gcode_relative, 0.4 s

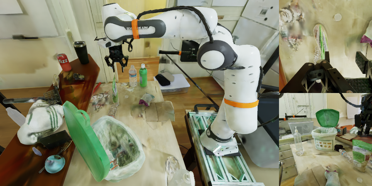R 610 -273 278, -1 3 -100, -100 -1 1, 52. Camera 455 408 727, 2 -73 -68, -100 -3 0

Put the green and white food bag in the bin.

G91 G1 X16.2 Y13.6 Z-5.7 A5.3 B-0.2 C1.7 S52.1
